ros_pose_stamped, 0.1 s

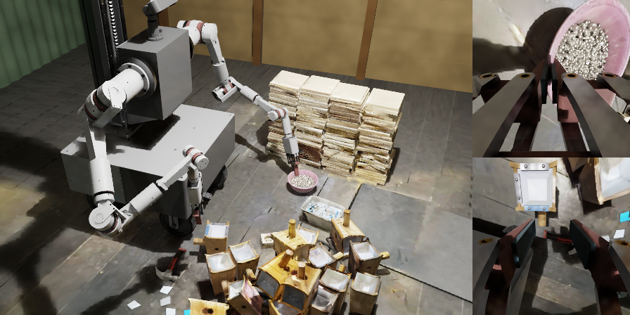R 296 -301 251, 3 10 -99, 26 -96 -9, 43. L 520 374 50, 33 -25 -91, 67 -62 41, 4. Camera 873 -1470 1412, -28 77 -56, 94 34 0
right_pose: {position: {x: 0.2962, y: -0.3008, z: 0.2506}, orientation: {x: -0.990, y: -0.133, z: -0.021, w: 0.046}}
right_gripper: {position: 0.0428}
left_pose: {position: {x: 0.5196, y: 0.3742, z: 0.0501}, orientation: {x: 0.893, y: 0.396, z: 0.100, w: 0.187}}
left_gripper: {position: 0.0042}

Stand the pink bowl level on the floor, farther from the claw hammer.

right_pose: {position: {x: 0.3002, y: -0.3003, z: 0.2508}, orientation: {x: -0.990, y: -0.133, z: -0.020, w: 0.047}}
right_gripper: {position: 0.0444}
left_pose: {position: {x: 0.5195, y: 0.3731, z: 0.0439}, orientation: {x: 0.895, y: 0.394, z: 0.101, w: 0.184}}
left_gripper: {position: 0.0000}
